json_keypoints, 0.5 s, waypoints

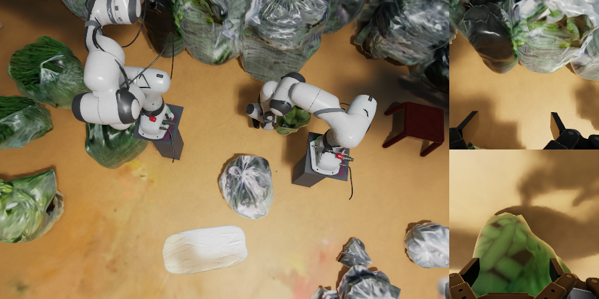R 294 -225 128, 26 -56 -79, 93 38 4, 88. L 344 527 905, 48 0 -88, 1 -100 1, 88. Camera -595 -11 1901, 32 5 -95, 20 -98 2
{"right": {"points": [263.1, -157.5, 222.7, 244.1, -245.0, 126.2, 344.5, -204.3, 130.5]}, "left": {"points": [286.8, 526.8, 1010.5, 345.1, 472.7, 905.6, 343.8, 580.9, 904.9]}}

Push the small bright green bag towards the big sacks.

{"right": {"points": [279.1, -185.0, 224.2, 256.5, -276.6, 132.4, 358.6, -240.2, 135.0]}}
